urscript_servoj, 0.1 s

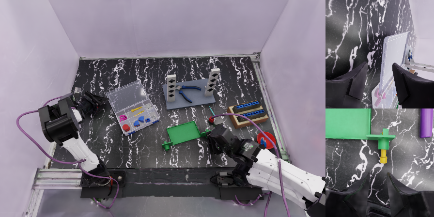R joints 49 36 22 -39 18 25, 145 -194 62, 60 23 -76, 33 -94 -1, 32. L joints 28 107 40 29 48 -42, 391 351 46, 81 -41 -41, 21 -45 87, 45. Camera -186 13 939, 51 2 -86, 1 -100 -2
servoj([0.8635, 0.6306, 0.3822, -0.6804, 0.3113, 0.4297]) # right
rq_move(161) # right
servoj([0.4884, 1.8615, 0.7004, 0.4974, 0.8383, -0.7267]) # left
rq_move(121) # left

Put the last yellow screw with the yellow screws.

servoj([0.8475, 0.6505, 0.3757, -0.6676, 0.3320, 0.4397]) # right
rq_move(164) # right
rq_move(118) # left
